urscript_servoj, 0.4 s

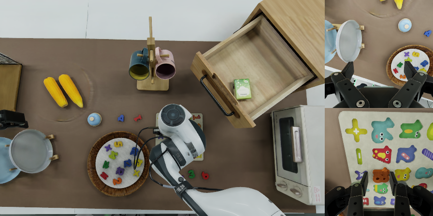R joints 21 23 13 -108 1 122 33, 484 -43 32, -15 1 -99, 1 -100 -1, 42. L joints 1 -5 -2 -94 1 82 -19, 489 418 355, -10 1 -100, 35 -94 -4, 87. Camera 481 -15 859, 15 0 -99, 1 -100 0
servoj([0.3662, 0.3990, 0.2182, -1.8800, 0.0259, 2.1308, 0.5689]) # right
rq_move(132) # right
servoj([0.0183, -0.0943, -0.0323, -1.6421, 0.0235, 1.4340, -0.3240]) # left
rq_move(2) # left

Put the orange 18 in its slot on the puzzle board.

servoj([0.3972, 0.2989, 0.2097, -2.0439, -0.0464, 2.3003, 0.6392]) # right
rq_move(255) # right
rq_move(0) # left
